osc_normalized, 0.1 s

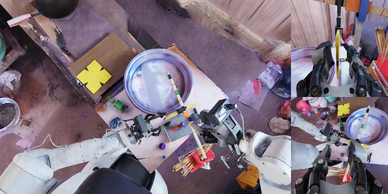R 399 -93 452, 4 83 -56, 94 -22 -27, 39. L 394 -7 209, 81 -56 18, -57 -82 0, 29. Camera 236 -1 1176, 19 12 -97, 51 -86 0

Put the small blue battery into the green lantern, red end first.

[0.000, 0.000, 0.000, 0.000, 0.000, 0.000, 0.34, -0.029, 0.066, 0.023, -0.057, 0.049, 0.006, -0.10]
